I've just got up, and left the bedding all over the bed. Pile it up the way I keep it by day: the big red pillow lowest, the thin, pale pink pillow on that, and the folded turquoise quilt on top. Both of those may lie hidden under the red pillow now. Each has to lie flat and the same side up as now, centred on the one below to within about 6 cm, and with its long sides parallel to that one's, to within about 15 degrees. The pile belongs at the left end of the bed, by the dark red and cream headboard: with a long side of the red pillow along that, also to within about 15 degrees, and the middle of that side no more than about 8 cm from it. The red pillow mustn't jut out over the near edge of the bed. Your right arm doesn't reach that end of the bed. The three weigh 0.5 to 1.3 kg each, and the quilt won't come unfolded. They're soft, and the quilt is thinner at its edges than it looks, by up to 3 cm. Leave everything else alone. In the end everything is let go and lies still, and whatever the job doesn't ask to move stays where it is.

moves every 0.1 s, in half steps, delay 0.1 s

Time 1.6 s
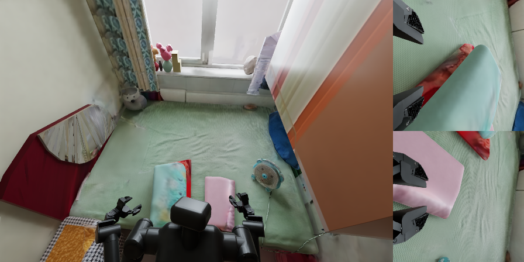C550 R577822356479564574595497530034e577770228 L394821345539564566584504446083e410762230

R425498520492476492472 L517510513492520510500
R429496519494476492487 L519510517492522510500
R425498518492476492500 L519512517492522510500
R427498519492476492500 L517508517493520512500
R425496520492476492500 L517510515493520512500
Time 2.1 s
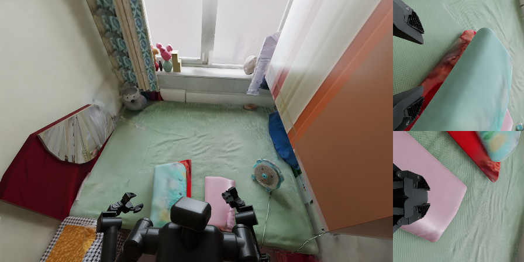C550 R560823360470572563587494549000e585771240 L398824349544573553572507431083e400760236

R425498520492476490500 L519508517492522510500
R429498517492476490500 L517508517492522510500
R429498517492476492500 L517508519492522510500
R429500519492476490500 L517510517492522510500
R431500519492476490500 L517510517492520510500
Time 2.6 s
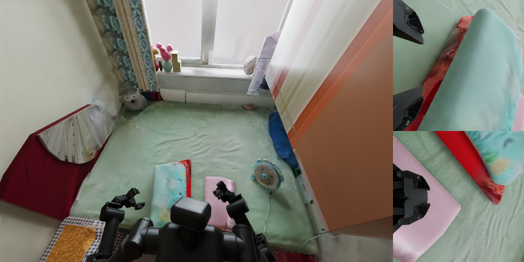C550 R542823364464579550575493566000e590772259 L403826352545580539557509418083e392758245

R431500517492476490500 L517510517493520512500
R431502517492476490500 L517510517493522512500
R433502517492478492500 L515508517492522510500
R431500519492478490500 L515508517492522510500
R429500519492476490500 L517508519493522512500
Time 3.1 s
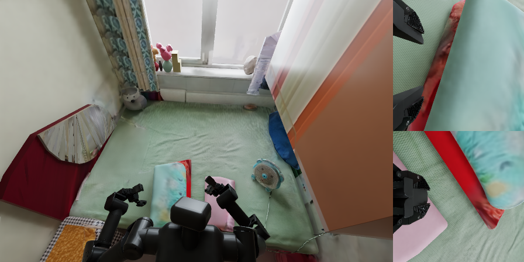C550 R525823368461585536559493580000e589770282 L406829356542587525540507409083e385755256

R431500519492476490500 L517508517493520512500
R435502517492476490500 L517508517492520510500
R435502517492478490500 L515510517492522510500
R441500517492480490500 L515508517494520510500
R462500510496486494500 L509504512496512506500
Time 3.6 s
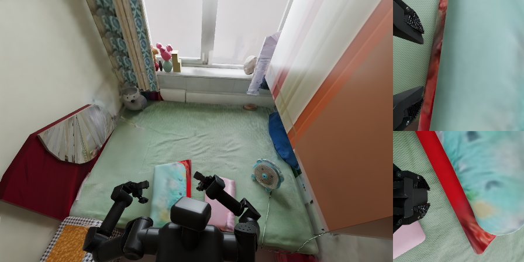C550 R508823372462590521541496591000e581765302 L410831360537592512522504403083e382753268

R472502509496490494500 L508502510496510504500
R470504505494490496500 L506504510496510506500
R466500508496488496500 L506502510498510506500
R478502507498492496500 L506502508498508504500
R480502505498494496500 L504502506498506504500
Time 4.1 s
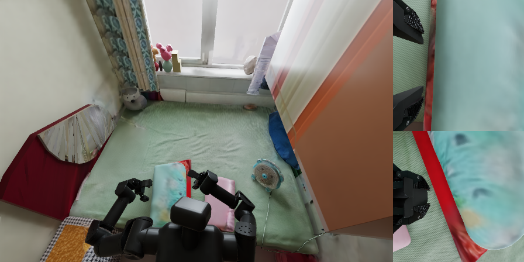C550 R500823375464592514532498595000e575760311 L412832362534594506513501401083e382753275

R484500503498494498500 L502502506
R486500503 L500502504498504502500
R490502502498496498500 L500502504
R486502501 L502500504500504502500
R488500503498496498500 L502500504500504502500
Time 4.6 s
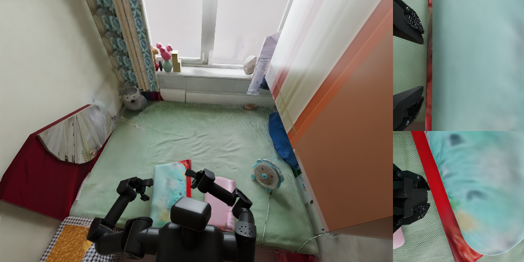C550 R496823375465593511529499596000e572758315 L413833363532595504510500401083e382753278

R488500501 L502500502498504502500
R492500502500496498500 L502500504
R494500500
hold
hold
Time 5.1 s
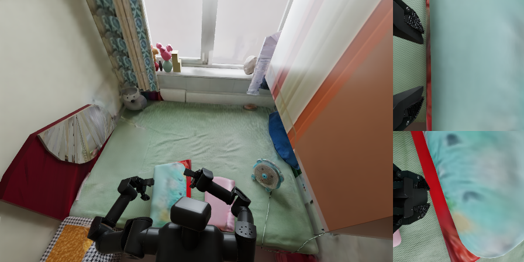C550 R495823376466593510526500596000e570757316 L413833363531595502508500400083e382753279

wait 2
R494512498 L504508500
R488522499 L510516500
R482540495 L522528501500502500500
R480546495 L526534503
R484542493498500500500 L524528503
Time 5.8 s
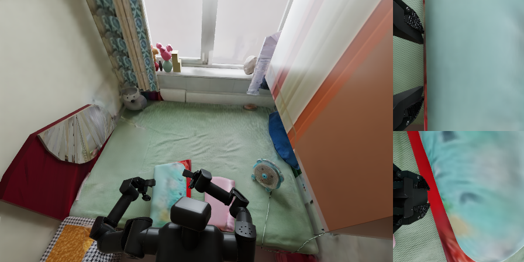C550 R492828376465593510526499597000e567758315 L416837363531595502508500400083e384755280

R490534496 L520522503
R492528498 L516520503
R494526498 L516518501
R494520498 L512512501
R498516498 L508508502
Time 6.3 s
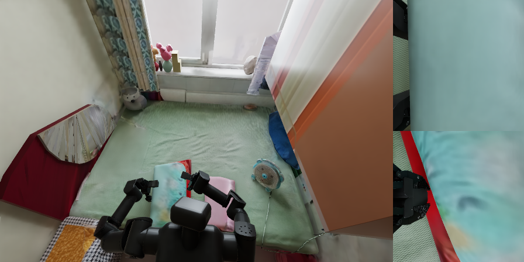C550 R489835375465593509526500597000e563761314 L420842363531595502507500400083e387758281

R498514498e502496504 L506506502
R500514500e504494506 L506506502
R504512504 L506506502
R506510504 L504504502
R504512500 L504504502
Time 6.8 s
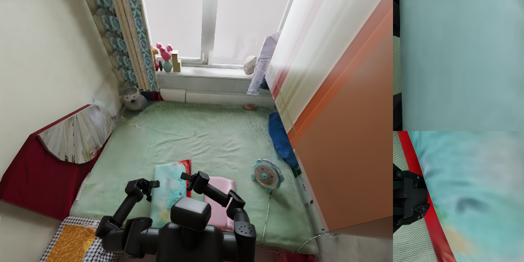C550 R487837375465593509526500597000e563760314 L421844364531595502507500400083e388759281

R504514498 L504504502
R506514498 L504502500
R508514496
R508514496
R508512496
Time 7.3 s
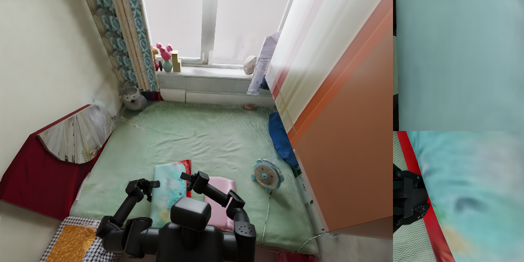C550 R487838376464593510525500597000e562760314 L422844364531595502507500400083e389760282

R508512496
R508512496
R508512496
R508512496
R508508494 L502500500
R508502494 L506500500
R502494492 L516500501
R496486492 L524500501500502500500
R484484495 L532498503
R474486497 L538496502
R478492497 L534496500
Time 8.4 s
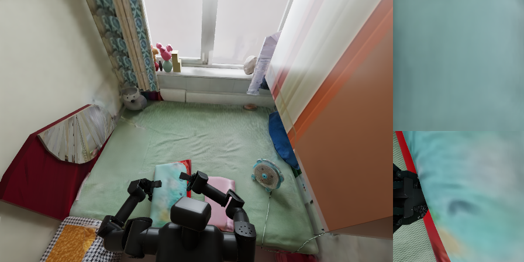C550 R486836374466594509526500596000e561760315 L424844364529596502508500400083e390760282

R476492497 L536494500502504496500
R472490495e490490510 L538494500502506494500
R468488495e491488512 L540494500502506494500
R464486494500496506500 L544494500502506494500
R460484494500496506500 L546494500500506492500
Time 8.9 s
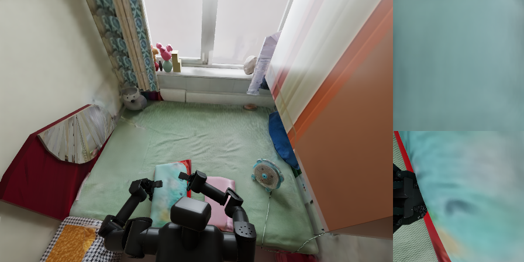C550 R486836375468594510529499596000e560759317 L424844365527596503508500400083e390761282

R456484492500496508500 L550492500500506492500
R451482490500494508500 L552492500500506490500
R451482488500494508500 L552492498502506490500
R451482488500492508500 L552494498502508490500
R451482486498492510500e492492508 L552494498502508490500
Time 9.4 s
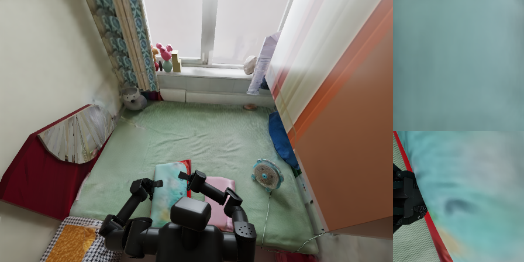C550 R486836376470595511530499595000e559758317 L425844365526597503509500400083e391761283

R451482486498492510500 L552492498502508490500
R451480486500492510500 L552492496500508490500
R451482486500492510500 L552492496500508490500
R451482486500492510500 L552492496501508488500
R451480486500492510500 L552494496501508488500
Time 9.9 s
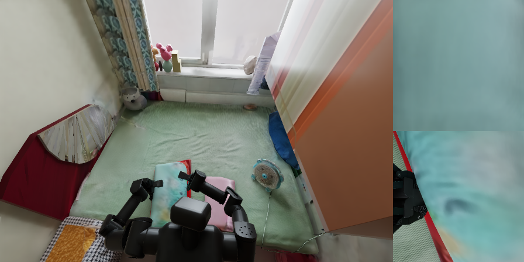C550 R486836376470595511530499595000e559757318 L424844365525597503509500400083e391761283

R451480486500492510500 L552494496499508488500
R451482486500492510500 L552492496500508490500
R451482486500492510500 L552492496500508490500
R451482484498492510500 L552492494500508490500
R451480484498492510500 L552492494499506488500
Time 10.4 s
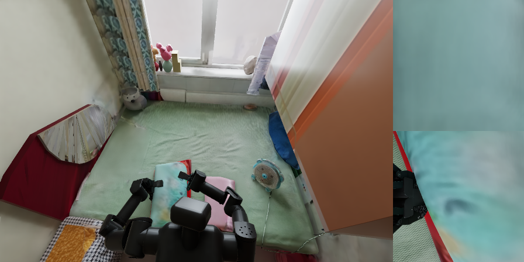C550 R486836376470595511530499595000e559757318 L425844365525597503508501400083e391761283

R451480484500492510500 L552492494499506488500
R451482484500492510500 L552492494499504488500
R449482484498492510500 L552492496499502488500
R447478484499492512500 L552488496501502488500
R445474483499490512500 L552484496502504490500
R443466481499490512500 L552476498502506490500
R441456481499490512500 L550466500502508490500
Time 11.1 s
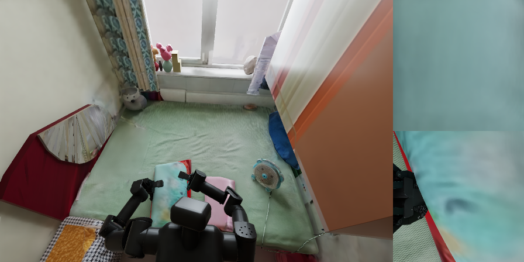C550 R487836376471595511531498595000e559757318 L425844365526597503511500401083e391762282

R437450481499490512500 L548462500502508490500
R435446481499490512500e495480516 L546460500502508490500
R435452479499490514500e495482516 L546468500502508490500
R435456481501488514500 L546474500502508490500
R435466477501488514500 L546482496499508488500
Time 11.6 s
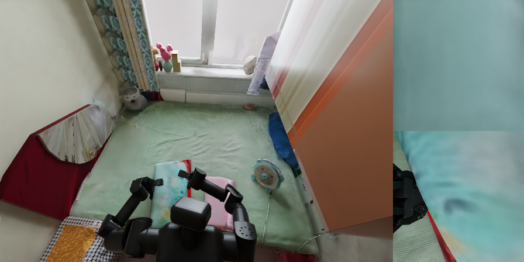C550 R487831377472595511532498595000e560754321 L426838365525597503511501401083e390761282

R433470477501488514500 L546486498502506490500
R433472477499488514500 L548488498502506490500
R435474477499488514500 L548490498502508490500
R435474477499488514500 L548490498501508488500
R433474477499488514500 L548490498501508488500
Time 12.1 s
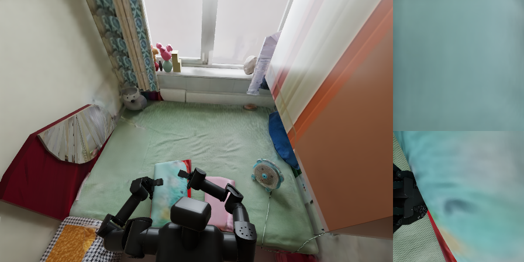C550 R487831377472595512532497595000e560754321 L425838365525597503511501401083e390760282

R433474477499488514500 L548488496500508490500
R433474477499488514500 L546488496500508490500
R433472477499488514500 L546488498502508490500
R433472477499488514500 L546490498502508490500
R433472477499488514500 L546490498502508490500
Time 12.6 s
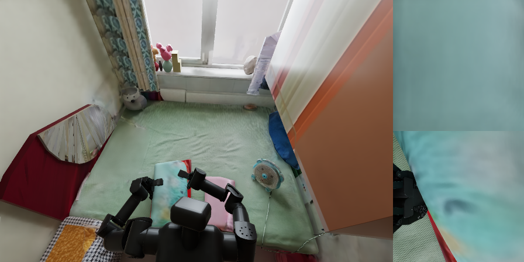C550 R487831377472595512532497595000e560754321 L426838365526597503511500401083e390760282

R433472477499488514500 L546490498502508490500
R435468477499488514500 L548484498502510490500
R435464477497488514500 L548480498502510490500
R439454475499490514500 L554468497502510490500
R443444477499490516500 L558460497501510488500
R453440476499490516500 L570454497501510488500
R463438474499488516500 L578452494502510490500
R477444471501488514500e536484506 L592458494502510490500
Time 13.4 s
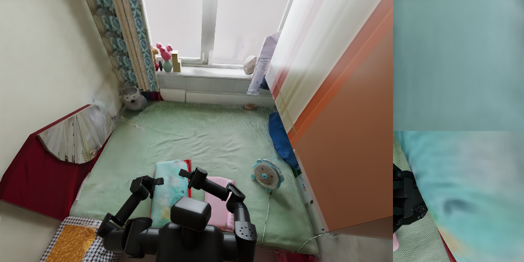C550 R490826376472595511532498595000e563753321 L428832365526597503510500401083e389760283

R487452469499490514500e542486502 L600466491502512490500
R497462468499490514500 L610478491501512488500
R500470466499490514500 L614482489501512488500
R504474464499490514500 L618486487500512490500
R502476466499490514500 L616484487500512490500e531516531
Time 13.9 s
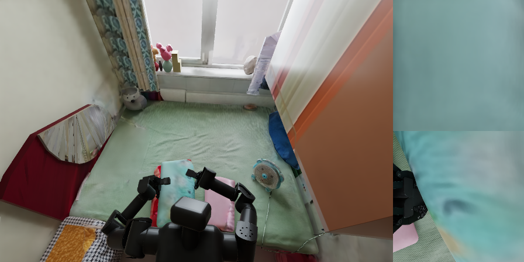C550 R504822373473595512534498594000e577750319 L442829363526597502508500400083e394763286

R502476466499490516500 L616484487502514490500e529514531
R500478466501490516500 L614482487502514490500
R503478468501490514500 L616482487502512490500
R501478470499490514500e549484478 L616482487500512490500
R503478470499490516500 L616482487500512490500
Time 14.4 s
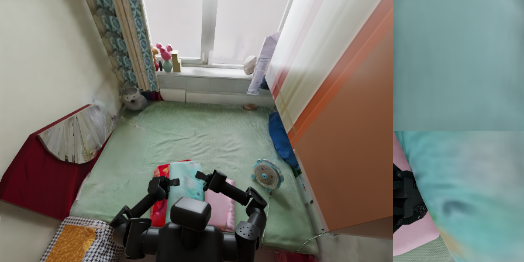C550 R521822369473595513536498593000e592749312 L459829362526597501505500400083e400766292

R503478472501490514500 L614482487502512490500
R501480468501490514500 L611482483500512490500e542508536
R501480468499488516500 L611482483500512492500e542504540
R501480470499488516500 L611482485500512492500
R501482472499490514500 L609482485502512492500
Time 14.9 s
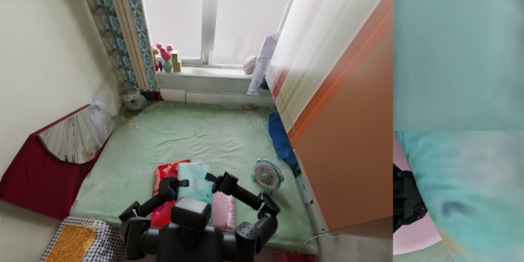C550 R539823366473595513538498592000e605744303 L476828360527596501502500400083e409769299

R499482472499490514500 L607482483500512492500
R501482472501490516500 L609480483500512492500
R501482472501490516500 L609478483500512492500
R501482472499490514500 L609480483502512492500e554496538
R499484474499490514500 L607480483502512492500e554494538
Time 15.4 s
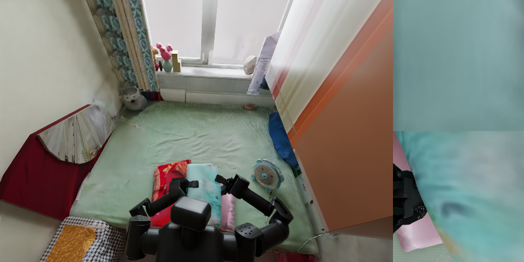C550 R556823363474595514540497592000e616738293 L494828358527596500499500400083e421771305

R497484474499490516500 L605478483500512492500
R499490476499492516500 L607482483500512492500
R499494476499492514500 L607484483502512492500
R499500478499492514500 L605488483502512492500
R495504480501492516500 L601490483502512492500
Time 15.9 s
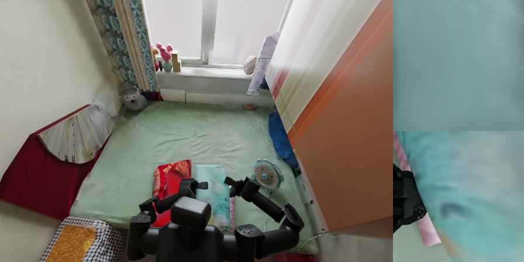C550 R572824359474596514541497591000e622731284 L510829357527596498496500400083e433770310

R471498485501490516500 L577486486502510492500e543492516
R465500486499490514500 L571486487500510492500e537492516
R463500490499490516500 L569488487500510494500
R467504486499492516500 L573490485502510492500
R455498488501492514500 L561486485502510492500
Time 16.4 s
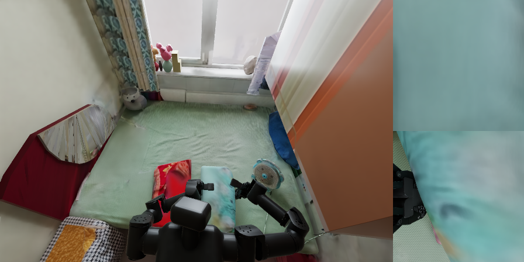C550 R582827357474595515542498591000e625727279 L520832356527596498494500400083e441770312

R449498490501492514500 L557486485500508492500
R449498490499492514500 L557486485500508492500
R448496492499490516500 L557484487502508492500
R444494493499490516500 L553482488502508492500e521490513
R444494491499490516500 L551482486502508492500e519490513
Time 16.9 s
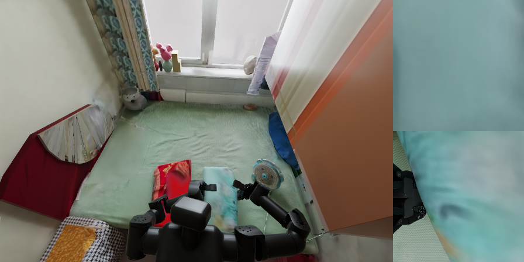C550 R587830356474595515542497590000e625727277 L525834355527596498493500400083e445770312

R436492493501490516500 L545478488502510492500
R436492495501490516500 L546478490500508492500
R440494497501490516500 L550480490500508492500
R442494497501492514500 L552480490502508492500
R438490495501492514500 L548478490502508492500
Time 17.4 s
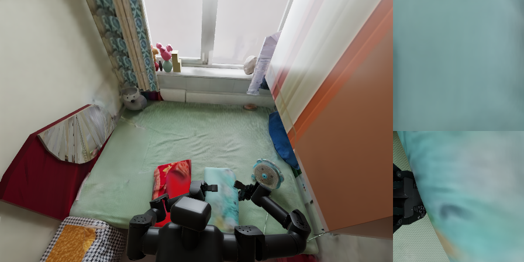C550 R588831355474595515542497591000e626726277 L526836355527596497493499400083e446769313

R434490495501490514500 L546476490502508492500
R432488495499490516500 L544474490502508492500
R430488497499490516500 L542474490502508492500
R430488497501490516500 L542474490502508492500
R430488499501490516500 L542474492502508492500
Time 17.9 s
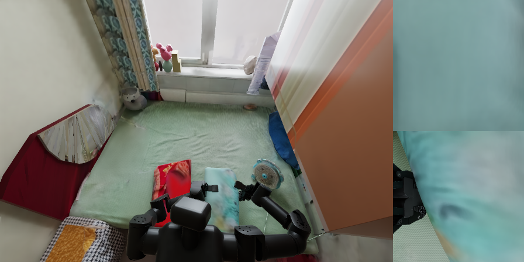C550 R589831355474596514543498590000e626726276 L527836355527596497493499400083e447769313

R430488499501490516500 L542474492502508490500
R430486499501490516500 L542474492502508490500
R430486499501490516500 L542474490502508492500e508494510
R428486497501490516500 L540474490502508492500
R428486497501490516500 L538472490502508492500
R428486497501490516500 L538474490502508492500
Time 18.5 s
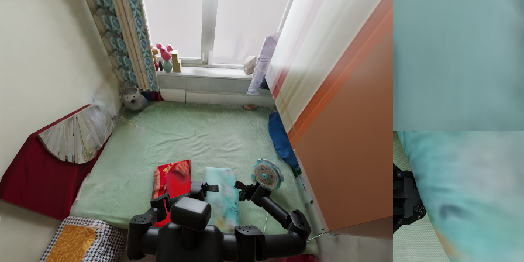C550 R589831355474596515543497590000e626726276 L527836355527596498493500400083e447768314

R428486497501490516500 L540474490502508492500
R428486497501490516500 L540474490500508492500
R424492502501490516500 L536482490500506492500
R424498506501488516500 L534490492502506492500
R422506508501488516500 L530500493502504492500
R424508508499488516500 L528502493500504492500
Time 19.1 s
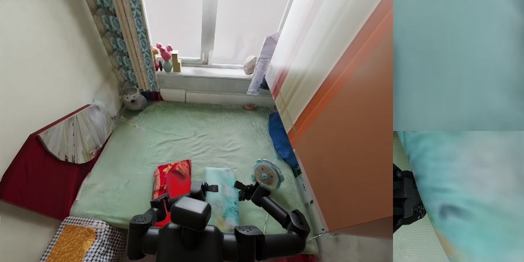C550 R589833355474596515542497591000e625727277 L527837355527596498493500400083e447768313

R426504507501488516500 L528500491500504492500
R428498507501488516500 L528494493500504492500
R430498505501490516500 L530492491500506492500e500494508
R432498505501490514500 L530492493500506492500e498492510
R434498503501490514500 L530490493502506492500
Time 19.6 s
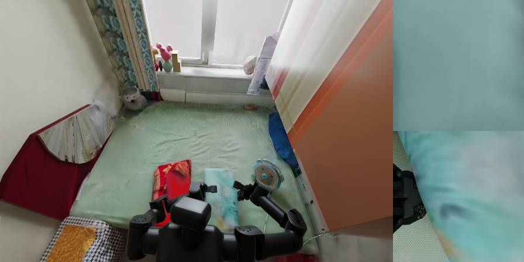C550 R588836356473595513540498592000e624730279 L526841355527596498495499400083e446769312

R436498503501492514500 L532490493502506492500
R436496501501492514500 L534488490502508492500
R436494503501492514500 L534486492500506494500
R438496503503492514500 L534486492500506494500e507492512
R440494503503492514500 L536484490500506492500e507492512
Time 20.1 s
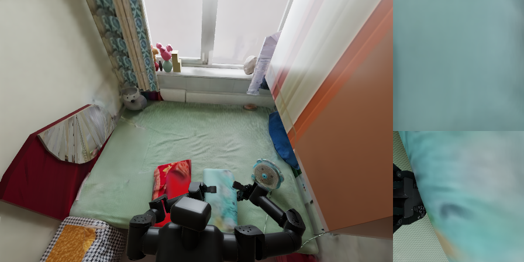C550 R587838357473595513540499592000e623731280 L525844355527596498495500400083e445769312

R440490501501492514500 L536478492502508492500
R440488503501492514500 L536476492502508492500
R440488503501492512500 L538476492502508492500
R440488505503492512500 L538476494502506492500
R440488503503492512500 L538478492502506492500
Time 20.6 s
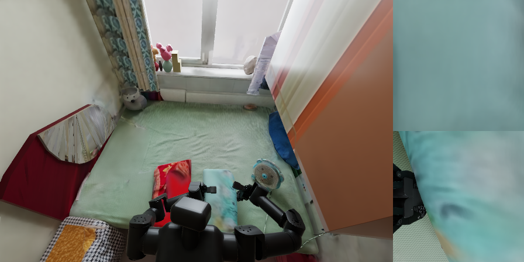C550 R587838357472595513539499592000e623732280 L525844355527596498495500400083e445769313

R440488503501492512500 L538478492500506492500
R440488501501492512500 L538476490500508492500
R440488503501492514500 L538476492500508492500
R440488503503492514500 L538476492502506492500
R440488503503492512500 L538478492502506492500
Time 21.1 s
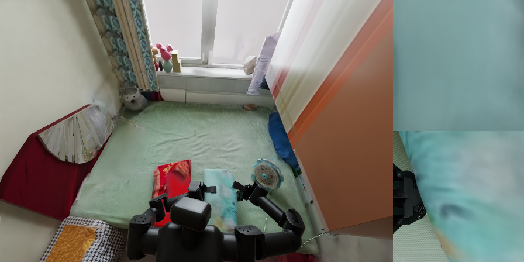C550 R587839357472595513539499592000e623732280 L525844355527596498495500400083e445769313

R442488503501494512500 L538478492502506492500
R442488501501494512500 L538478492502508492500
R442488501501492514500 L538478492500508492500
R442488503501492514500 L538478492500508492500
R442488503501492512500 L538478492502506492500
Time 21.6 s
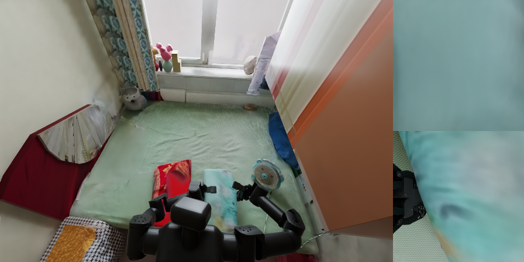C550 R587839357472595513539499592000e623732280 L525844355527596498495499400083e445768313

R442488503501494512500 L538476492502506492500
R442488503501494512500 L538478490502506492500
R442488501501492512500 L538478490500506492500
R440488503501492512500 L538478490500506492500
R440488503503492512500 L538480490500506492500
R440490503503494512500 L538480492502506492500
R440492503501494514500 L540482490502508492500
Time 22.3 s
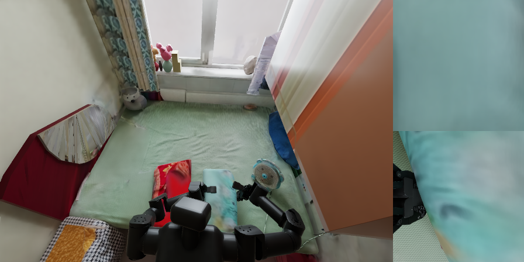C550 R587839357473595513539499592000e623732280 L525844356527596498495500400083e445768313

R440494501501492514500 L540484490502508492500
R440494501501492514500 L540484490500508492500
R440494501501492512500 L540484490500506492500
R440494501501494512500 L540482490500506492500
R440494501501494512500 L538482490502506492500e504492510
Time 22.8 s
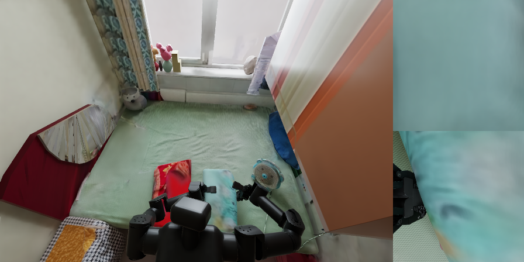C550 R587839357472595513539499592000e623732280 L525845356527596498495500400083e445768314

R442494501501494512500 L538482490502506490500e504492510
R440494499501492512500 L535480488500508492500
R440494499501492512500 L535480488500508492500
R440494499501492512500 L535480488500508492500
R440494499501492512500 L535480488500508492500
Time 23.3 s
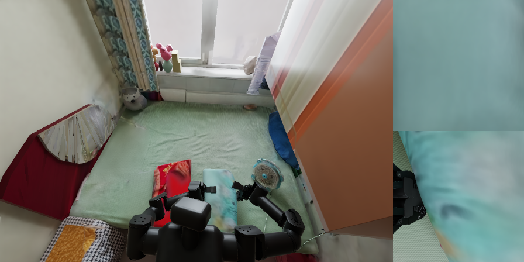C550 R587839357472595513539498592000e623732280 L525845356527596499495500400083e444768315

R440494499501492512500 L535480488500508492500
R440494499501492512500 L535480488500508492500
R440494499501492512500 L535480488500508492500
R440494499501492512500 L535480488500508492500
R440494499501494512500 L535480488500508492500
R448494498501494512500 L528480489500506492500
R454494498501492512500 L522480489500506492500
R474494497501492512500 L505482488500506494500
R494494494501494512500 L493486488500506494500
R522500491500498508500 L481500485500506494500
R548508490 L471514483500504494500
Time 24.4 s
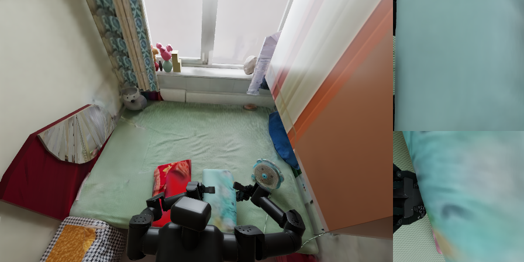C550 R586839356466593513536500593000e623732279 L523843355529596499492501400083e440768314

R555530487500508502500 L471540485498500492500
R547544488500512504500 L476554491498498490500
R526534489500508504500 L484540493498498494500
R510532494500510504500 L492532496498498496500
R502534498502512504500 L500530500e494500498
